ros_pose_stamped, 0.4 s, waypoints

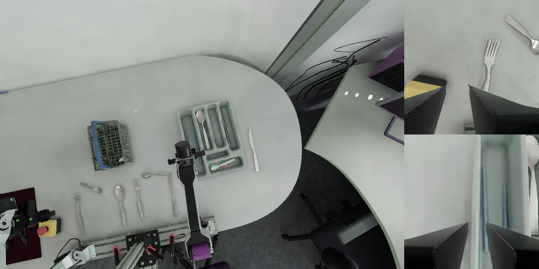R 382 -290 103, 35 2 -94, 7 -100 0, 23. L 223 376 129, -9 0 -100, 7 -100 0, 25. Camera 348 -358 1094, 10 -2 -99, -20 -98 0
right_pose: {position: {x: 0.3820, y: -0.2903, z: 0.1026}, orientation: {x: -0.984, y: -0.034, z: -0.176, w: 0.005}}
right_gripper: {position: 0.0229}
left_pose: {position: {x: 0.2229, y: 0.3765, z: 0.1287}, orientation: {x: 0.998, y: 0.037, z: -0.044, w: 0.001}}
left_gripper: {position: 0.0254}

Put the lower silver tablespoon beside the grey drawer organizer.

right_pose: {position: {x: 0.4680, y: -0.3937, z: 0.0866}, orientation: {x: -0.983, y: -0.043, z: -0.178, w: 0.006}}
right_gripper: {position: 0.0242}
left_pose: {position: {x: 0.2226, y: 0.3766, z: 0.1286}, orientation: {x: 0.998, y: 0.036, z: -0.045, w: 0.000}}
left_gripper: {position: 0.0258}
